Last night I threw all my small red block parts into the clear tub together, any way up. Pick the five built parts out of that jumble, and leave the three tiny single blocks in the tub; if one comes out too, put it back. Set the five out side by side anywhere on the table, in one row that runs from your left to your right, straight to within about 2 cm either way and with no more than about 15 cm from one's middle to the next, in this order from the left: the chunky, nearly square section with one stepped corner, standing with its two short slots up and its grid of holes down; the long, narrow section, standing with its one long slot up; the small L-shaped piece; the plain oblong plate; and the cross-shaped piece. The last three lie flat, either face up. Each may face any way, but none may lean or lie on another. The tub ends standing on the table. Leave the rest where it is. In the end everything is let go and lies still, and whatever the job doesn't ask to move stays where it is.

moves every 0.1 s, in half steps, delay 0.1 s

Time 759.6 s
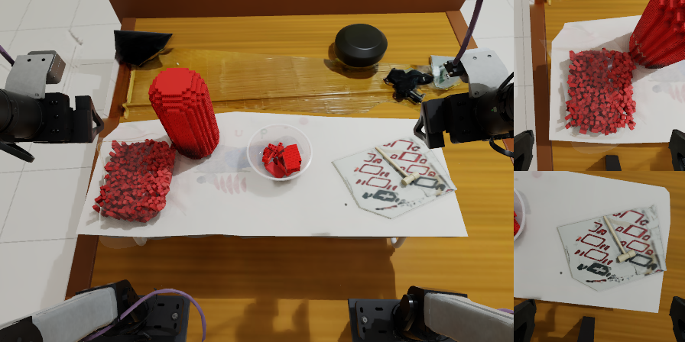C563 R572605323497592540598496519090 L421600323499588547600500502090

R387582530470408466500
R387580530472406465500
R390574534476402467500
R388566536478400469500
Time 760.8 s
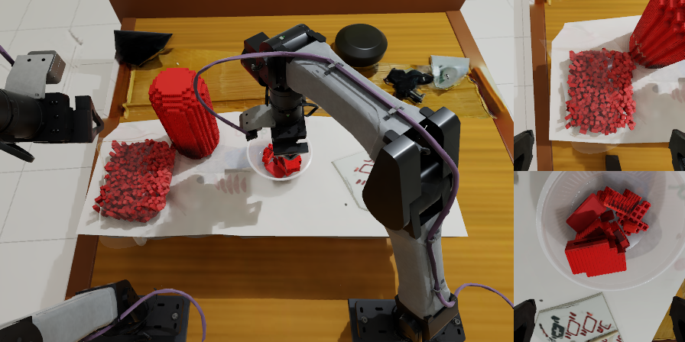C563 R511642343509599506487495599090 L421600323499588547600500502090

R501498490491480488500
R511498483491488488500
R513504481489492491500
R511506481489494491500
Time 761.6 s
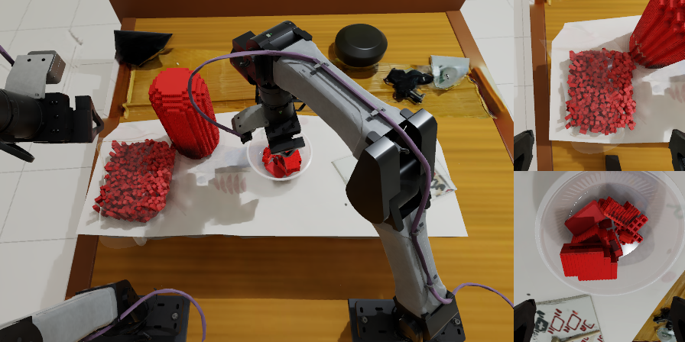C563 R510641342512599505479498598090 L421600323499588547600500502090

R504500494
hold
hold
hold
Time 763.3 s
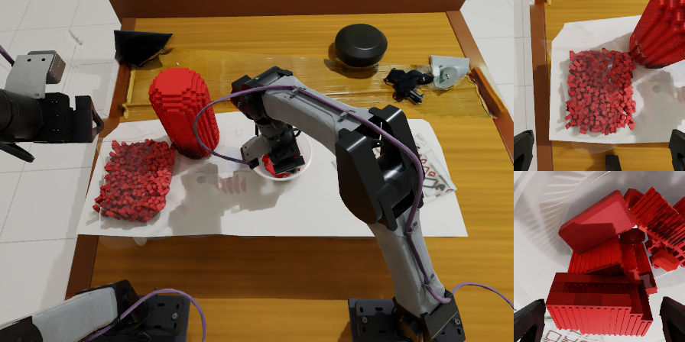C563 R515662341527596504475503597077 L421600323499588547600500502090

R510512503500502500494
R510510501500502500488
R510508503500502500488
R508506502500502500488
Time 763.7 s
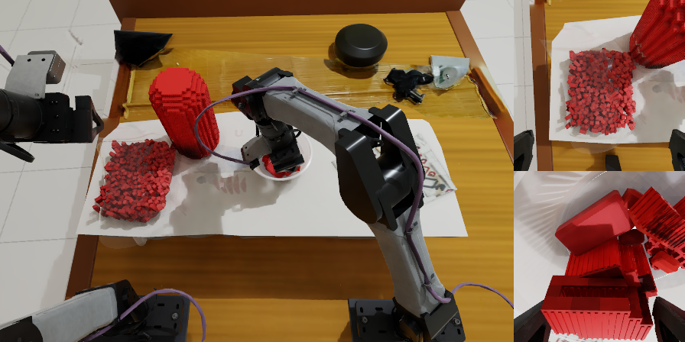C563 R516663341527596504476503597064 L421600323499588547600500502090

R506504502500502500488
R506504502500502500494
R506504502500502500494
R508500502500502500494
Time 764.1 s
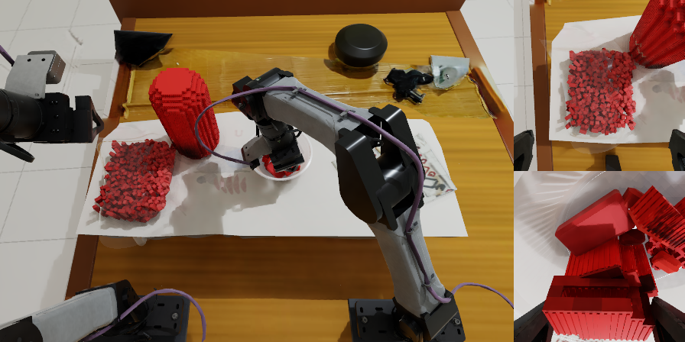C563 R516663341527596504476503597063 L421600323499588547600500502090

R508494500500502498504
R510476497
R510458495
R510440497
R506420498
R498420498
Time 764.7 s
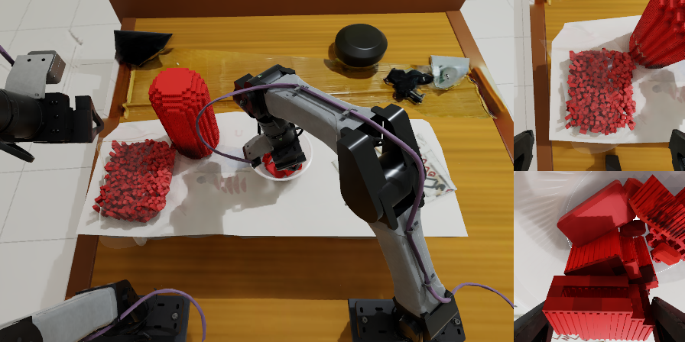C563 R516659342528596504477503597063 L421600323499588547600500502090

R498430496502500500500
R500452492
R501468490
R501474490
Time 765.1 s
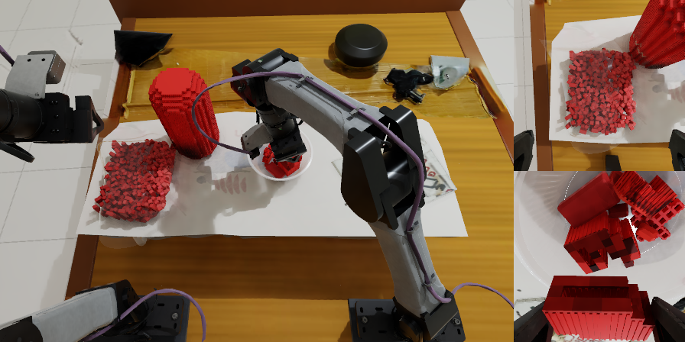C563 R516653342527596504477502597063 L421600323499588547600500502090

R500476492
R498476494
R496476496
R496478496
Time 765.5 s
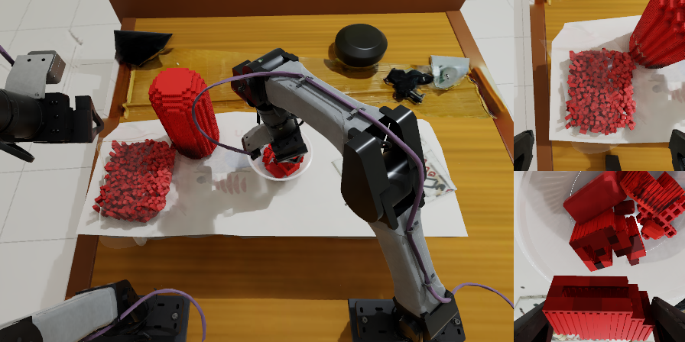C563 R517652341528596503477504597063 L421600323499588547600500502090

R498482498
R500488498
R500488500
R498490500
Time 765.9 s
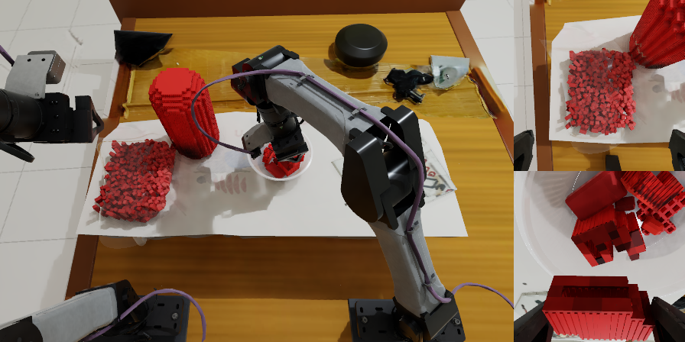C563 R517652341529596503477504597063 L421600323499588547600500502090

R498490502
R498492502
R498496502
hold
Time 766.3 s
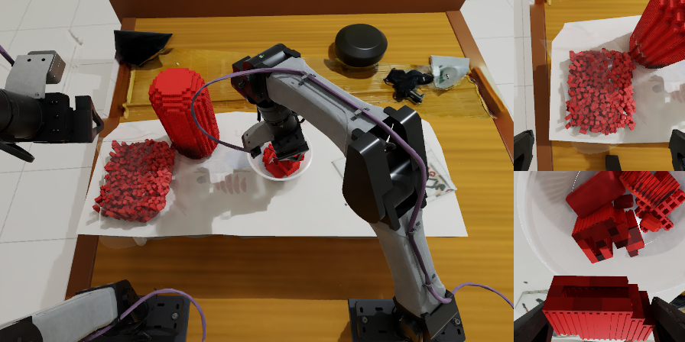C563 R517650341528596504477503597063 L421600323499588547600500502090

hold
hold
R488496509510504505500
R479488515522508509500
R462480508545518518500
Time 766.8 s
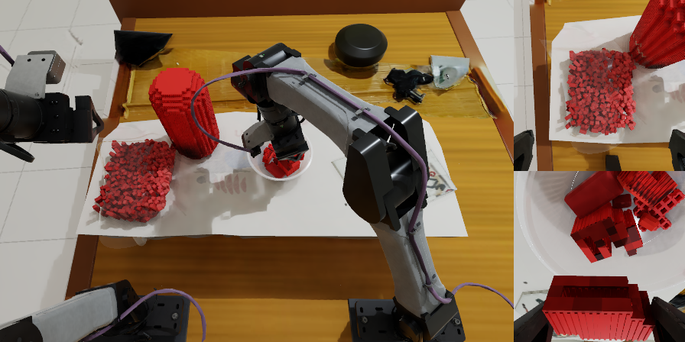C563 R516649342527596507479499598063 L421600323499588547600500502090

R448476497563526525500
R437478483574534536500
R425478486582540546500
R427484490581546558500
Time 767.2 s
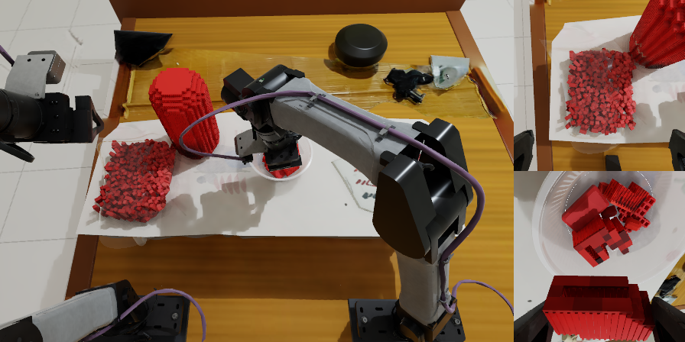C563 R512646336520594528488474596063 L421600323499588547600500502090

R427488492580550566500
R429486490574550576500
R425480490570550584500
R425472488565550593500
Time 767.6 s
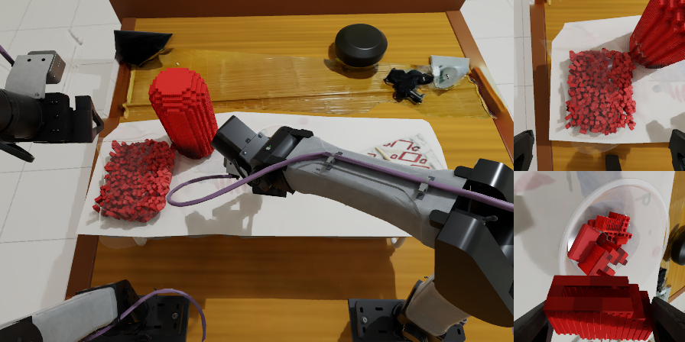C563 R504646326504581558519442579063 L421600323499588547600500502090

R425466486561548601500
R427466484554548609500
R429466480548546616500
R431486478541542624500
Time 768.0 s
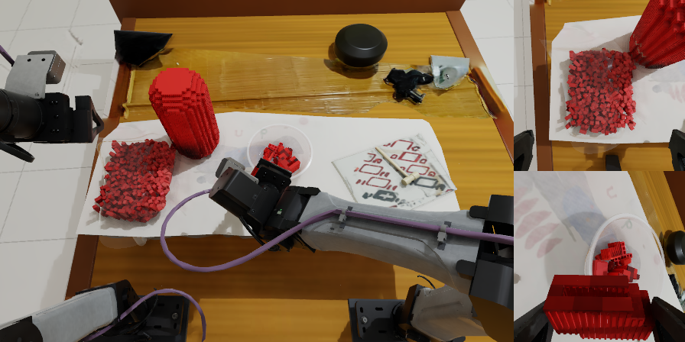C563 R496645319489565575552440561063 L421600323499588547600500502090

R433506473537540628500
R443538475526534621500
R449562477520530613500
R463566484515524593500
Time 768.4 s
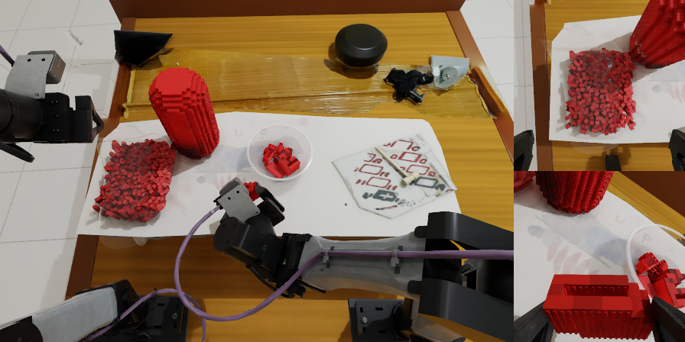C563 R488656311473544586585469543063 L421600323499588547600500502090

R471556487512518579500
R480530497509514560500
R488520501508510544500
R496508504508508530500
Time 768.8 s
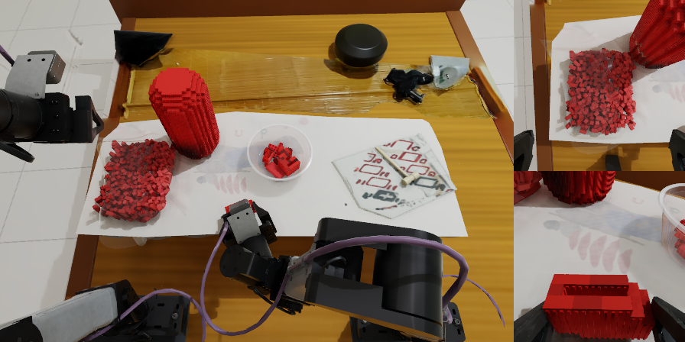C563 R485667309469535588592489537063 L421600323499588547600500502090

R500510502505504520500
R502506500505504514500
R504504500505502510500
R506506500502502508500
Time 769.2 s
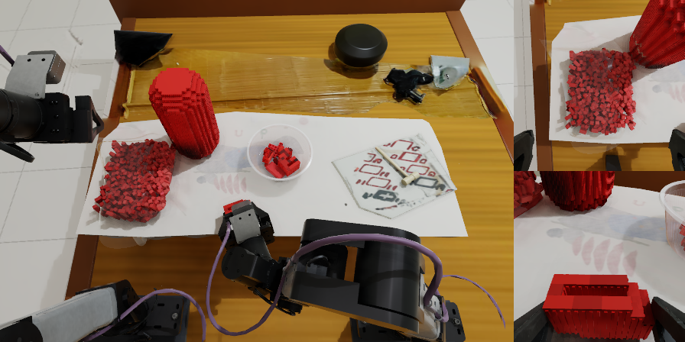C563 R484667310467532589593494536063 L421600323499588547600500502090

R508508500502502506500
R508510500
R508510500
R508510500
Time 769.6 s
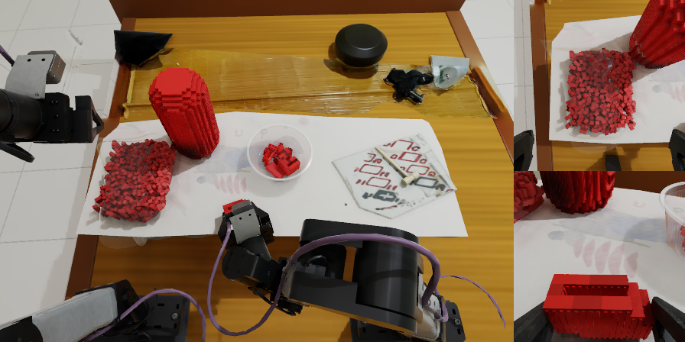C563 R484667310467531589593495536063 L421600323499588547600500502090

R506502500
hold
hold
hold
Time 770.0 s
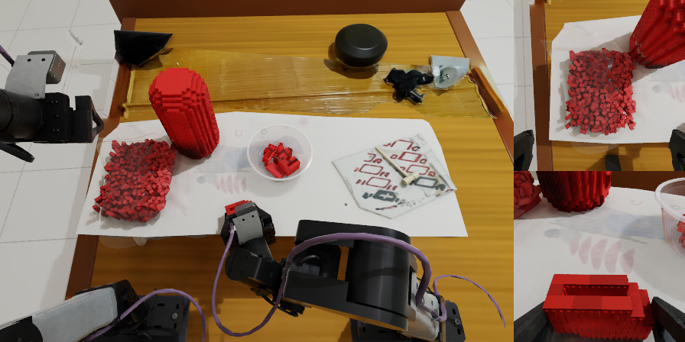C563 R485668310468530590594496535063 L421600323499588547600500502090

hold
hold
hold
R498502498500500500521
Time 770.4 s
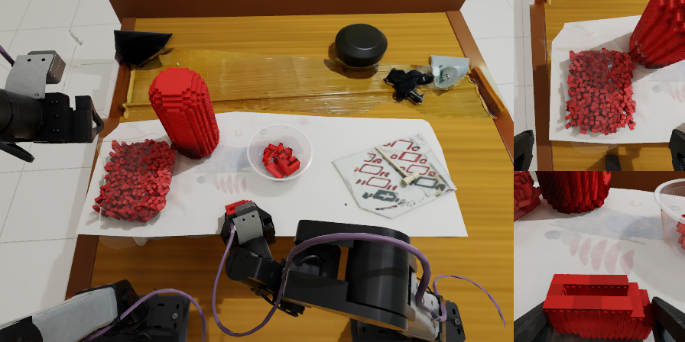C563 R485668310468530590594497535063 L421600323499588547600500502090

R498502498500500500521
R498502500500500500514
hold
hold
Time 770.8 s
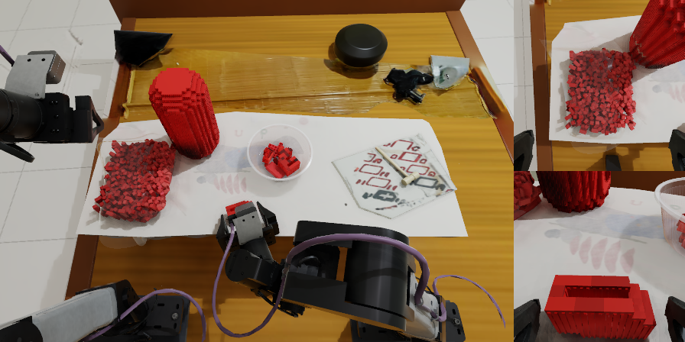C563 R485668309468530590594497535084 L421600323499588547600500502090

hold
R500490498
R502480496500502498500
R505454488500500496500
R509428480498500494500
R519426485493496482500
R534448494486492467500
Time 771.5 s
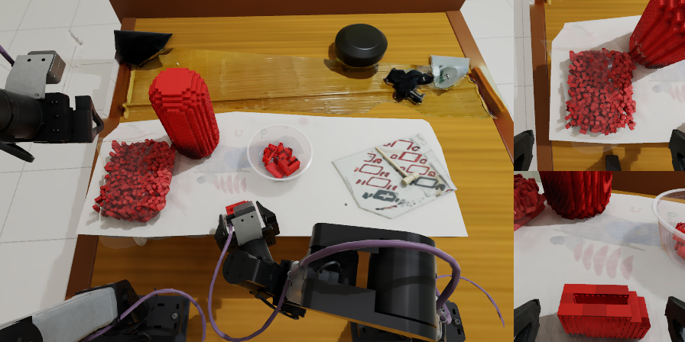C563 R485661308467530590593497535084 L421600323499588547600500502090

R567492517467486438500
R588524531447480415500
R600528545427478408494
R598526537411472411494
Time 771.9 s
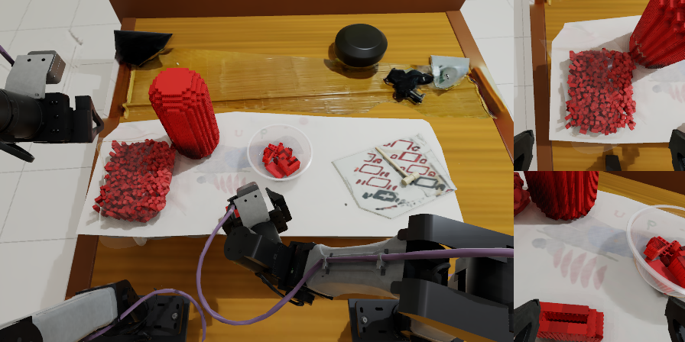C563 R494653316476551583590480538082 L421600323499588547600500502090

R599526525398470423494
R603524511387470436500
R594516505386474456495
R584514502384478472500
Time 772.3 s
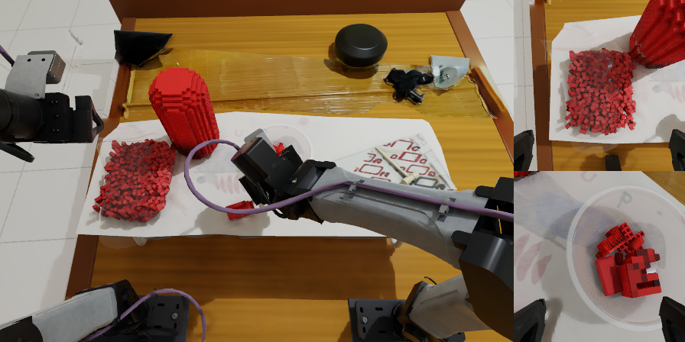C563 R504650330490581558583475549075 L421600323499588547600500502090

R570508494399482487495
R554494491416486498500
R531486482440488505500
R515480483460490508500
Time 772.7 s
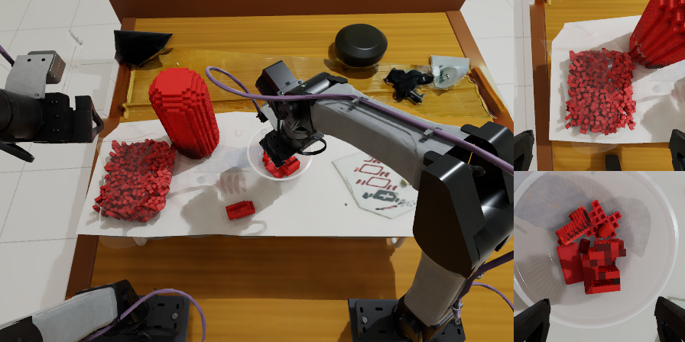C563 R515649342495598521582492557070 L421600323499588547600500502090

R507486474474490505500
R502492470480492503500
R500498468484492503500
R501498474486494503500
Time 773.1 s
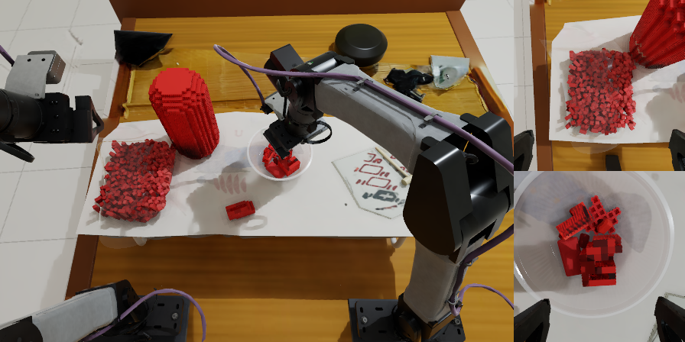C563 R515647341493599515581497558070 L421600323499588547600500502090

R501498478488494503500
R501498478488494503500
R499496482490496503500
R499496488494498502500
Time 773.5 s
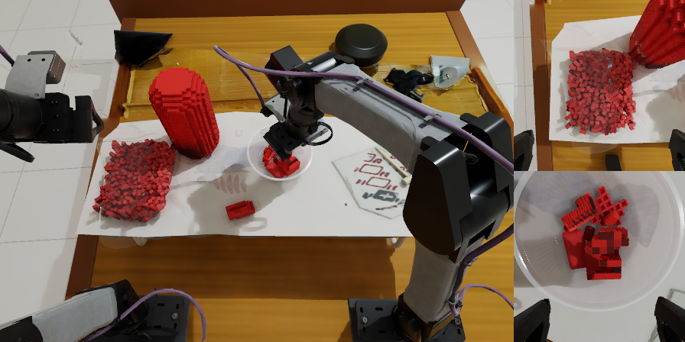C563 R515647339492599511580500560070 L421600323499588547600500502090

R500498494
hold
hold
hold
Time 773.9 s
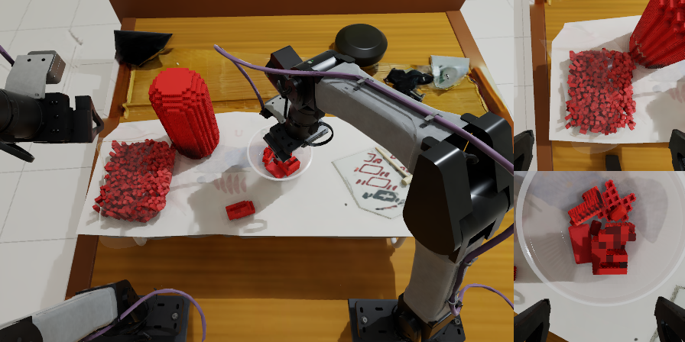C563 R515647338491599509579502561070 L421600323499588547600500502090

hold
R504510508502498500494
R509520514502496502494
R503552518502498502489
R497586516502498502492
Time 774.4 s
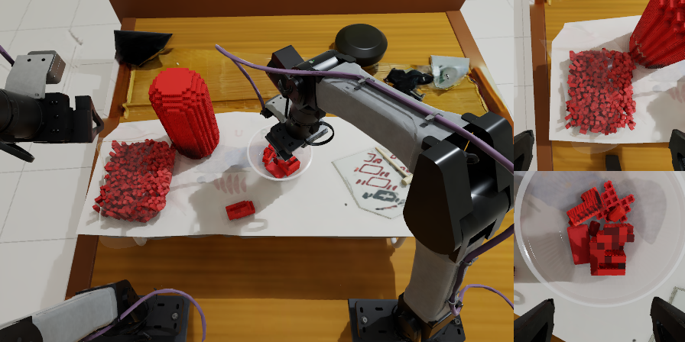C563 R516648339490599509579502561061 L421600323499588547600500502090

R489604513500500500496
R485606513
R483582515
R485564515506500504500
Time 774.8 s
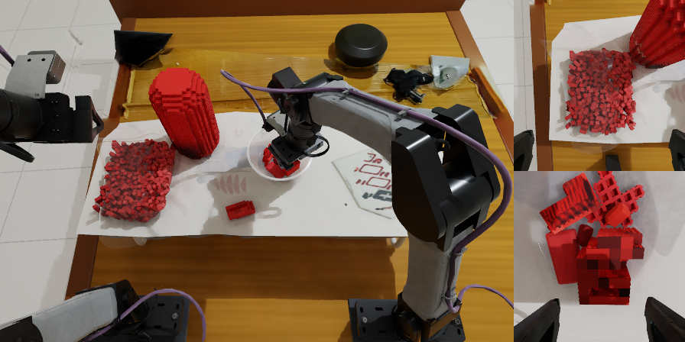C563 R516664339492599506579502561057 L421600323499588547600500502090

R489542511504500504500
R492530508
R494522502
R496516498
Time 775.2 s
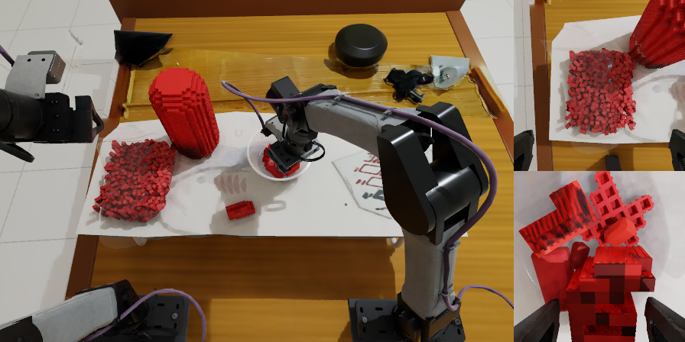C563 R515668341491599508579502561057 L421600323499588547600500502090

R496514496500500500494
R498514496500500498494
R500514494500500498488
R502514496498500498488
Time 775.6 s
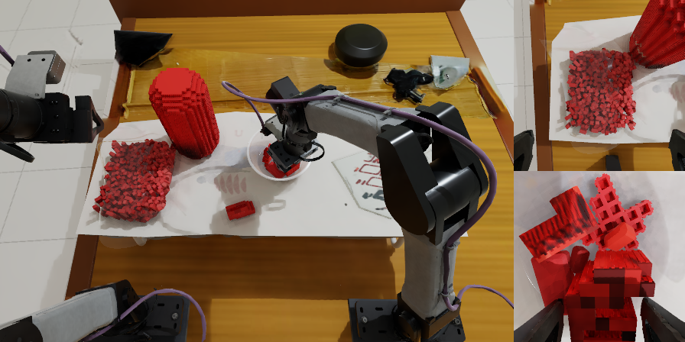C563 R515668341490599509579502562049 L421600323499588547600500502090

R500512496498500498488
R500508498500500500488
R500506498500500500488
R500506498500500500494
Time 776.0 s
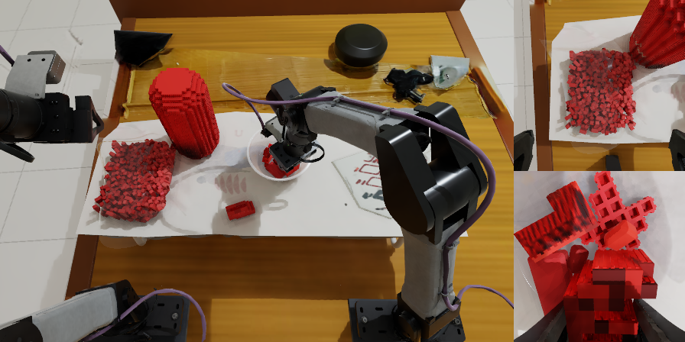C563 R515669341491599509579502562040 L421600323499588547600500502090

R500506498500500500494
R500500496500500498494
R502492494498500498504
R504466492
R505440490
R504404494
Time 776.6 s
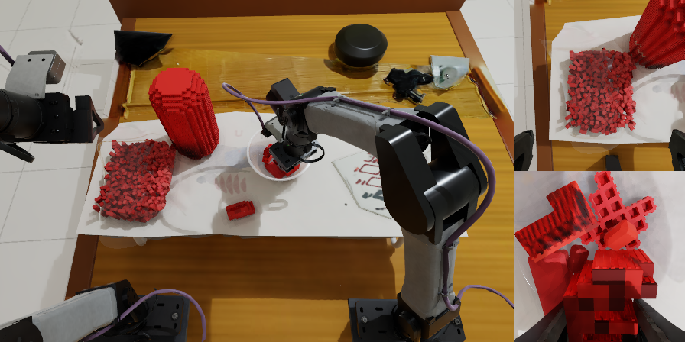C563 R515669340491599507579502561040 L421600323499588547600500502090

R502372498
R498374504
R498390504506500504500
R504424496
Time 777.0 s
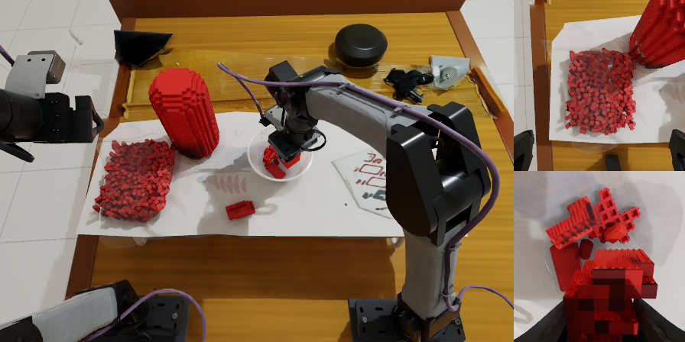C563 R514658342491599507579502561040 L421600323499588547600500502090

R506448492
R504456494
R502456500506500504500
R500456502508500504500
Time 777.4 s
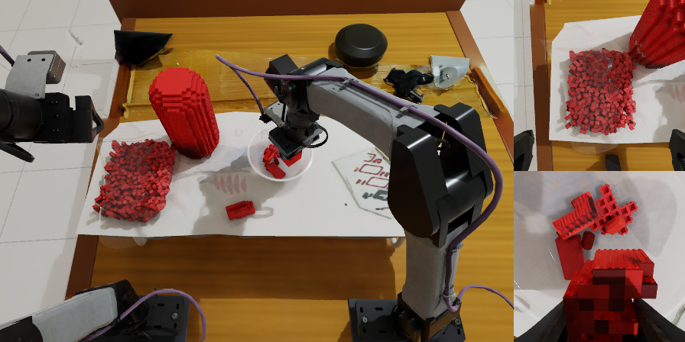C563 R515655341493600505579503561040 L421600323499588547600500502090

R498458504508500504500
R498468506506500504500
R498484504
hold
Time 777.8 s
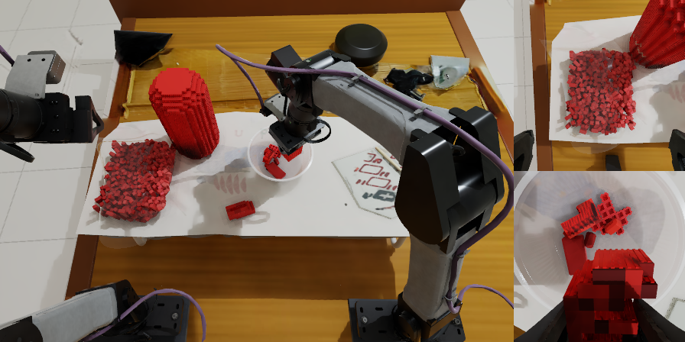C563 R515649341490599509579502562040 L421600323499588547600500502090

R502508498
R502508498
R500508500
R500506500
R500506500
R500506500
R500506500
R502506500
R500506500
R500506500
R500506498
R502506498
R502506498
R502506498
R502506498
R502506498
R500504498
R500504500
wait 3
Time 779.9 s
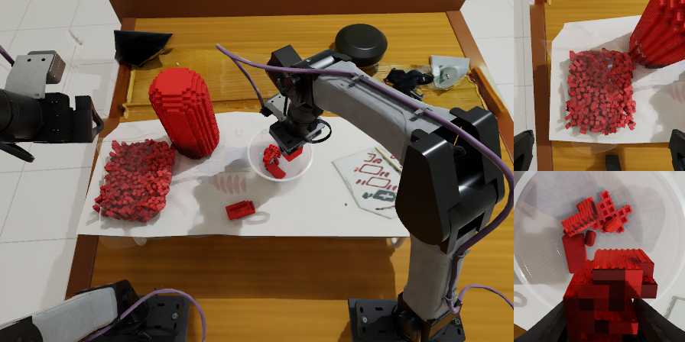C563 R515650341491599508579502561040 L421600323499588547600500502090

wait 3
R488500493
R475500485500498500500
R434502457500492498500
R396504433498486498500
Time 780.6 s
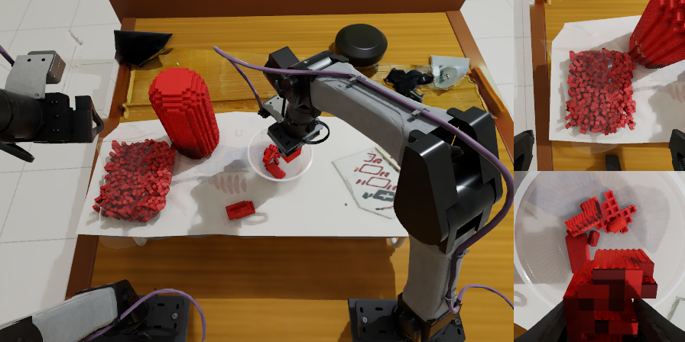C563 R512650339491599508578502563040 L421600323499588547600500502090

R365506413498480496500
R353502410498480496500
R355498413500482496500
R361498415500484496500
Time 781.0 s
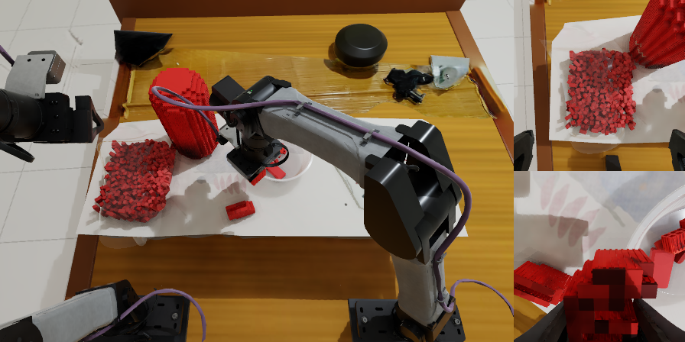C563 R490652325490599504567503574040 L421600323499588547600500502090

R374500424500486496500
R382500432502488498500
R409522451502492500500
R430542466504496500500
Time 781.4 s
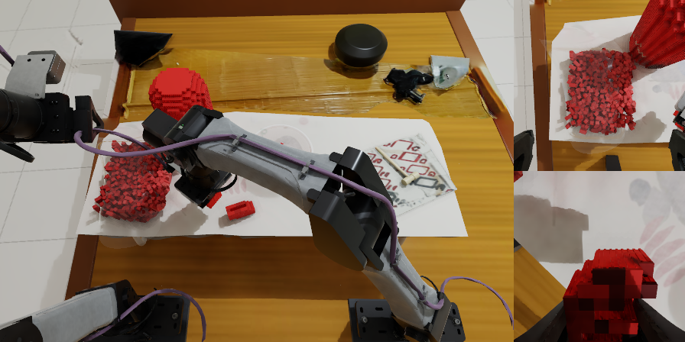C563 R463654311488599504556504582040 L421600323499588547600500502090

R463560484
R476568501504502502500
R489560513506504504500
R495554512506504504500
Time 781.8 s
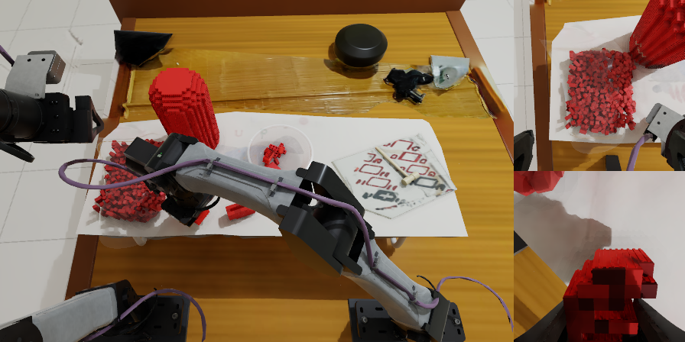C563 R460663306491600502555503584040 L421600323499588547600500502090

R495538512506504504500
R495528510504504504500
R495514510
R497508510
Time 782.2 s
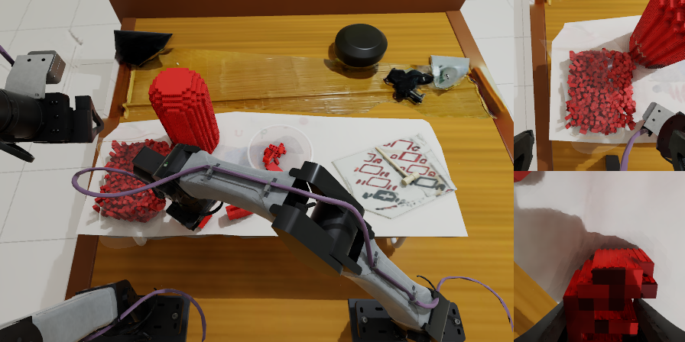C563 R460669306490600502555503584040 L421600323499588547600500502090

R498506508
R500506508
R502506506
R502504506
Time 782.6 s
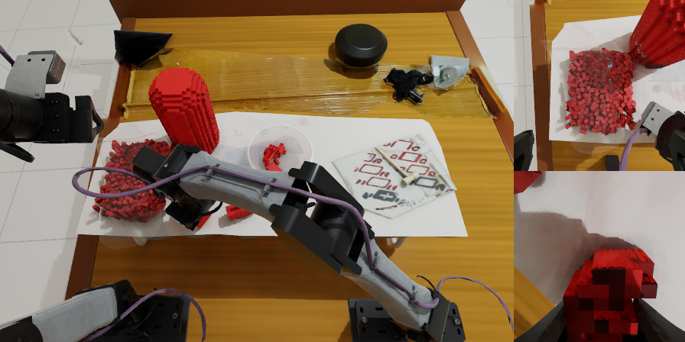C563 R459670307489599503555503583040 L421600323499588547600500502090

R504504506
R504502506
R504502504
R504502504
R504502502
R504502502
R502502502
R504502502
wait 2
R502502502502500498521
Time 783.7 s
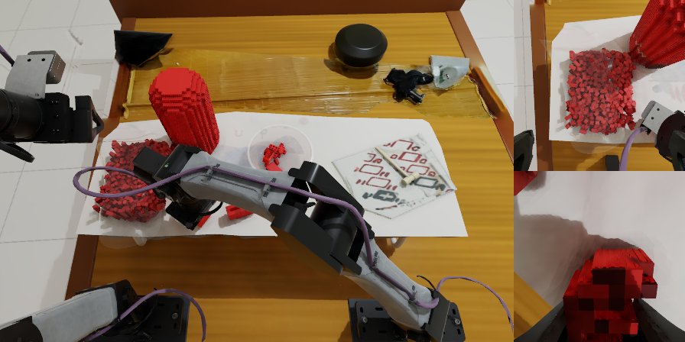C563 R459670307489599504556503583040 L421600323499588547600500502090

R502502502502500498521
R502500500500500498514
R496496496
R494496492
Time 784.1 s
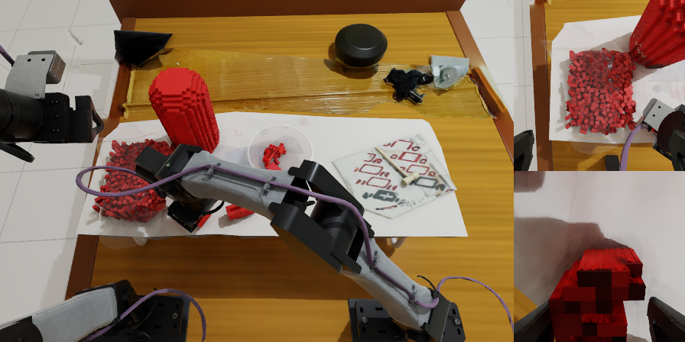C563 R461671309491599505557501582060 L421600323499588547600500502090

R492494494
R496482494
R498468494498500502500
R512438497496516502500
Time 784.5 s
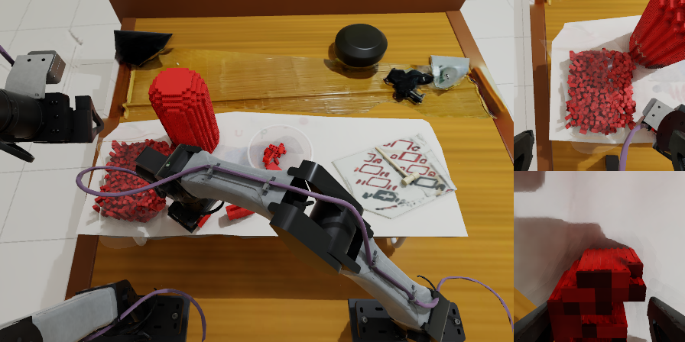C563 R461671308491600505557501582060 L421600323499588547600500502090

R522410503496530502500
R549396511494558504500
R571382522494582506500
R590386533494598506500
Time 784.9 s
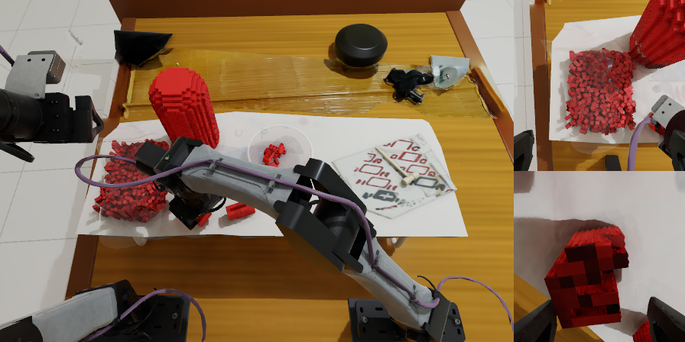C563 R466663310495600503573502568060 L421600323499588547600500502090

R600406539492606502500
R607436556490610497500
R614454572488614495500
R613464592488614495500
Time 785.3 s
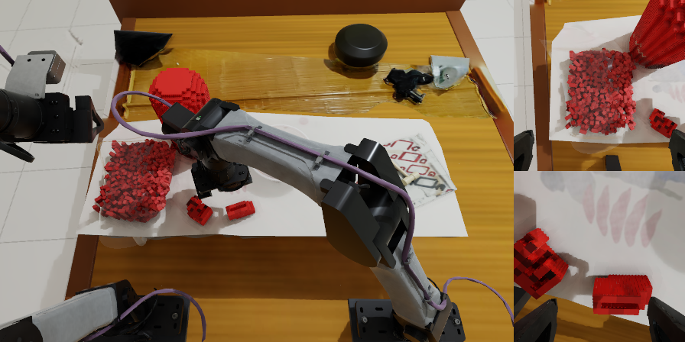C563 R482654320498600502598502520060 L421600323499588547600500502090

R606462609490610497500
R581464600494592500500
R566484581492576498500
R544494542490550497500
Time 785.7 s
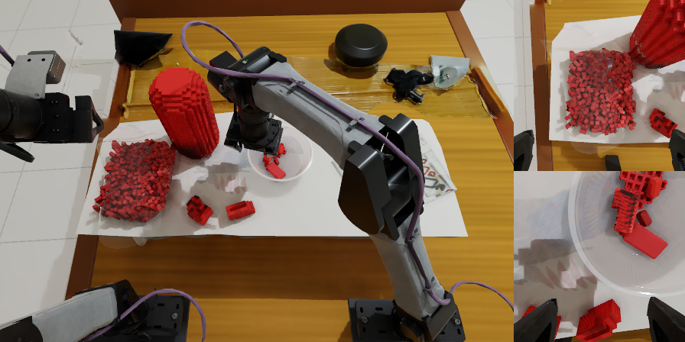C563 R497648341498600503595503468060 L421600323499588547600500502090

R521490523494532498500
R508488502496516500500
R504488494496508500500
R502492492
